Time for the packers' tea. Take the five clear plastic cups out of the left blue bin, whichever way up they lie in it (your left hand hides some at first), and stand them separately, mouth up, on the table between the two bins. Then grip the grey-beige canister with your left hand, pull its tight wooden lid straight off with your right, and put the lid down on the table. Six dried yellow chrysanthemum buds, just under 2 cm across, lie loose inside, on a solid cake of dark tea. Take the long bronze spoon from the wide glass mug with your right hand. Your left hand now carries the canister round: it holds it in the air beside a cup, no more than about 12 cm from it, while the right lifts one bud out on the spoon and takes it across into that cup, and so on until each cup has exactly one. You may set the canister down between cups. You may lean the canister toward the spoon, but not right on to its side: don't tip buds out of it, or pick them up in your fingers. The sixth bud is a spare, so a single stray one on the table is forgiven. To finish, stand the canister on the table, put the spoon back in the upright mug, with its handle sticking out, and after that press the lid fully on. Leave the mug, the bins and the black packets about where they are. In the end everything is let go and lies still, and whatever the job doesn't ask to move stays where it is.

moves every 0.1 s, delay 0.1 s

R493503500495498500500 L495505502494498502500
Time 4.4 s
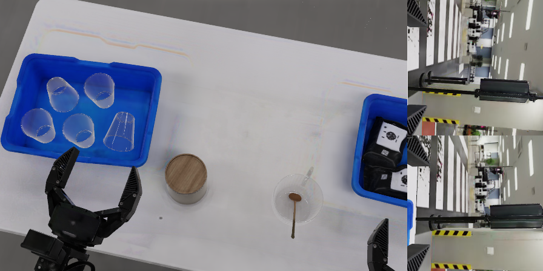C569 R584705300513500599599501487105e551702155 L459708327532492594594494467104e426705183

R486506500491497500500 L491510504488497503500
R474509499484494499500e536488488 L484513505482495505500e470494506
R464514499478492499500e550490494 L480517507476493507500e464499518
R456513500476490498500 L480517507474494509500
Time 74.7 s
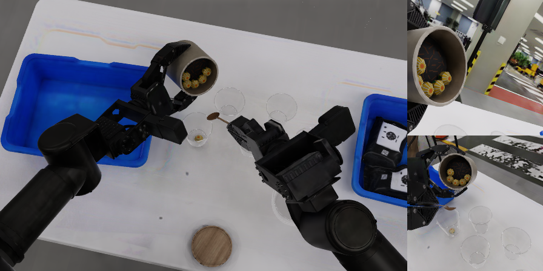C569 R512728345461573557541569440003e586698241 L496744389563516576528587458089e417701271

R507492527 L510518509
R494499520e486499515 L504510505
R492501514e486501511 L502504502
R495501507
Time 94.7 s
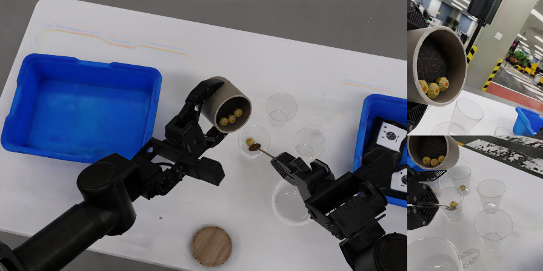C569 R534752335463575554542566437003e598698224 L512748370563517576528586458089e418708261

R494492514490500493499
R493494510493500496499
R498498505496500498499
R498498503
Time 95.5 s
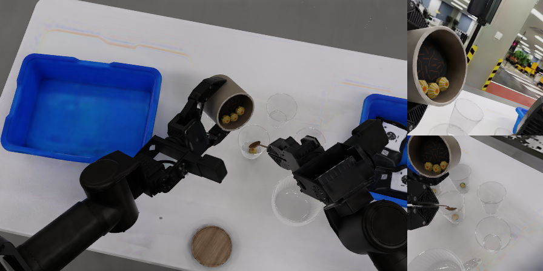C569 R532745338469583546546555431002e595697233 L513749372563517576527586458089e421708263

R520458494510501506499 L520496525
R522457503511501506499e516493478 L520498526
R523464518508500504499e506494498 L520500526
R521472530504500502499 L519499526
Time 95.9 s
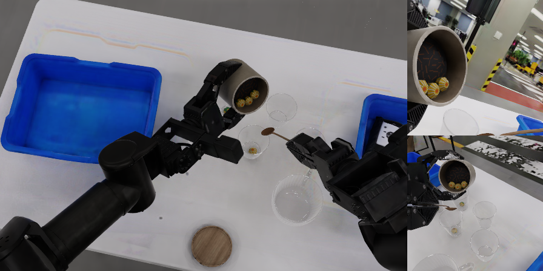C569 R540729337462574556541568439002e602694226 L522748381563517576527586457089e432705271

R512483536 L514500521
R502490534 L509500516
R494498523 L503501509
R492501516 L500499504
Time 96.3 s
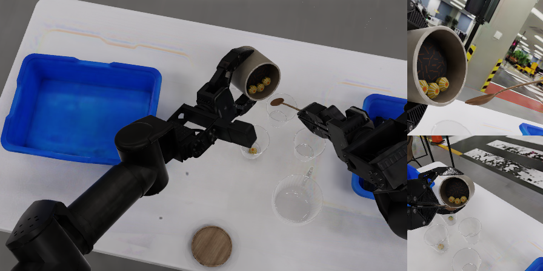C569 R543723349461571558540570440002e600692233 L527748388563517576527586458089e442701277

R495502508 L499499502
R497501502 L499499501
L499499501
L499498501
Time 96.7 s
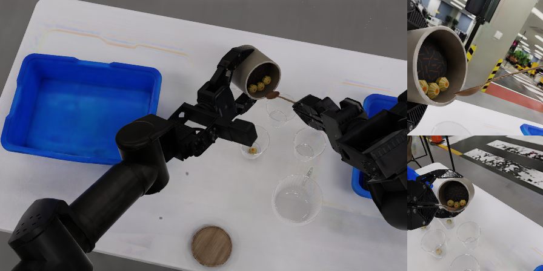C569 R542723352461572558540570440002e598692237 L527748389563517576527586458089e443701277

hold
hold
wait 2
R493496513489500494499
R485492525479500487499
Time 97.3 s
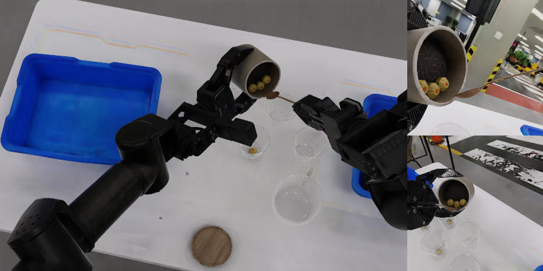C569 R542724352463575555541566437002e597691239 L527748389563517576527586458089e443701277

R483487526489500492499
R492497515
R501512504
R498510503
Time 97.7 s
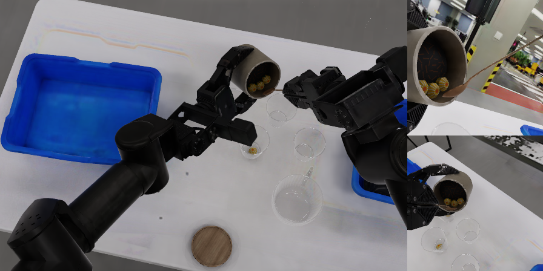C569 R537723359471585545546553429002e589685253 L527748389563517576527586458089e443701277

R496507504e500496503
R497505504e501494504
R500505502502499501499
R502506501505500503499
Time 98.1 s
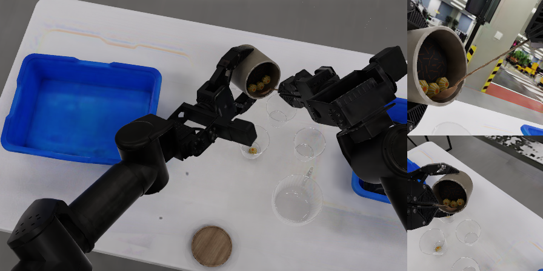C569 R535725361470584545547554430002e589685253 L527748389563517576527586458089e442701277

R504509496509500506499
R504510493512500508499
R506511491512500508499
R505510493512500507499
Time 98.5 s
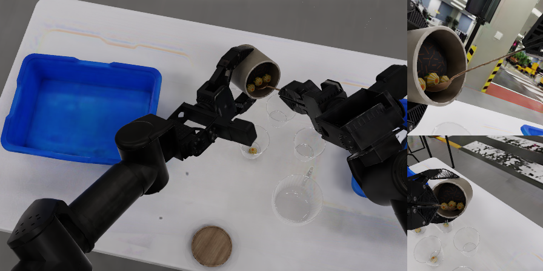C569 R536727360462573557541568439002e593689246 L527748389563517576527586458089e442701277

R504504495511500507499
R502500496510500507499
R501496498511500506499
R501497498511500506499
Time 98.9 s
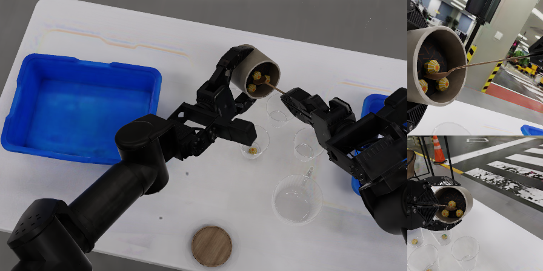C569 R537727359455558568533581452002e597694236 L527748389563517576527586458089e442701277

R503508494516500510499
R506518490521500514499
R508531488521501514499
R507532491522501514499e481521488
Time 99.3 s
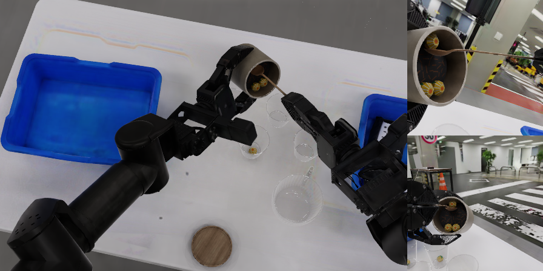C569 R538729358447529580517596476002e597698228 L527747389563517576528586458089e442701277

R502529495520500513499
R500525499517500512499
R500516502511500508499
R499510503506500505499
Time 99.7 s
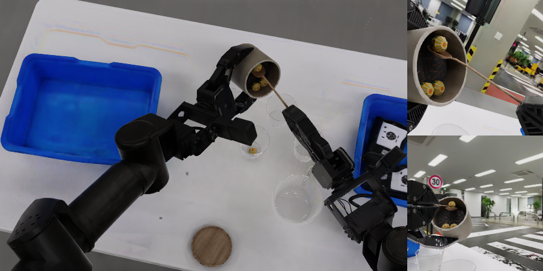C569 R538738356445496583499600504002e589704228 L527747389563517576528586458089e442701277

R501499501502500502499
R502496496499500499499
R508493488497500498499
R513494483496501498499
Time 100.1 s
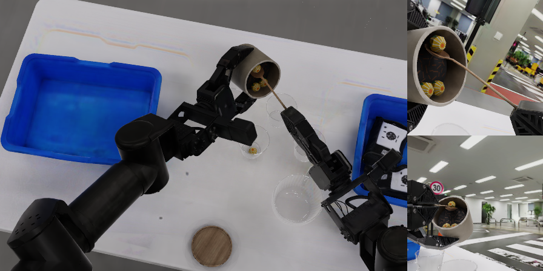C569 R539738356444493583497600506003e588704228 L527748389563517576528586458089e442701277

R515496478496501498499
R514497475496500498499
R512499480497500498499
R510498486
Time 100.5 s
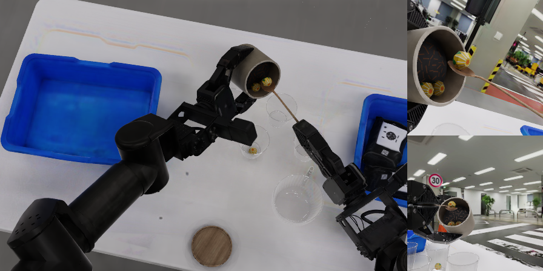C569 R544736348445500583500600500003e595703219 L527748389563517576528586458089e442701277

R505499492
R503500497
hold
hold
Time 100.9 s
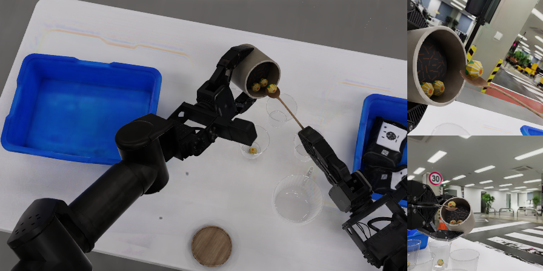C569 R546736345445501583501600500002e597702216 L527748389563517576528586458089e442701277

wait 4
R507505501497500498499
R513511501495500497499
R520517503492500495499
R523523505489500493499
R515519508485500491499
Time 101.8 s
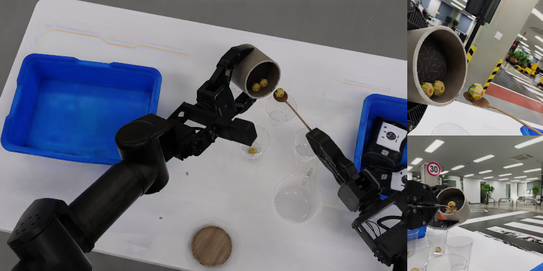C569 R552742346445511583507599491002e599700217 L527748389563517576528586458089e442701277

R504515510482499489499
R494508512482499489499
R492507513482500488499
R490503513481499489499 Le498496505
